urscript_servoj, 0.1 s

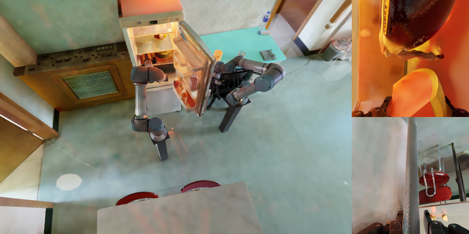R joints 103 -113 140 -77 -42 -137, 68 -91 179, -59 64 -50, -74 -67 1, 33. L joints 61 -43 96 -212 -72 -96, 818 235 139, 92 -17 -34, -34 6 -94, 76. Camera -668 588 1579, 42 -20 -88, -43 -90 0
servoj([1.8029, -1.9695, 2.4391, -1.3429, -0.7245, -2.3948]) # right
rq_move(158) # right
servoj([1.0615, -0.7489, 1.6774, -3.7017, -1.2638, -1.6778]) # left
rq_move(34) # left

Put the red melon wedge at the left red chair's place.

servoj([1.0520, -0.6806, 1.6704, -3.9497, -1.2383, -1.6191]) # left
rq_move(36) # left
